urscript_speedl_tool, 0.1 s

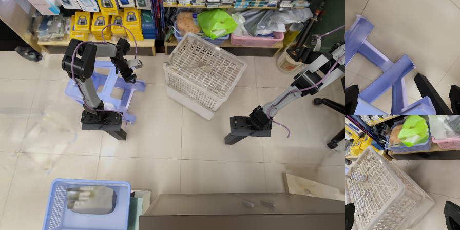R 591 854 586, -57 50 66, 80 54 28, 88. L -256 1054 564, 18 98 -7, 50 -15 -86, 89. Camera 1507, -1 96 29, 100 1 0

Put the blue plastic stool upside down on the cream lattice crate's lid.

speedl(in_tool([0.002, 0.001, -0.007, 0.02, 0.05, 0.03]), a=5) # right
rq_move(0) # right
speedl(in_tool([-0.083, -0.081, 0.000, 0.06, -0.04, -0.45]), a=5) # left
rq_move(0) # left
